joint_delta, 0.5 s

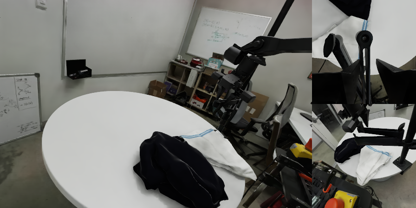R joints -25 137 125 -66 0 -100, 465 -222 245, 18 -9 -98, 95 -26 20, 32. Camera 392 473 403, 44 -81 -38, -78 -56 28

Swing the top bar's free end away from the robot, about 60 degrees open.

R499515508573494600499
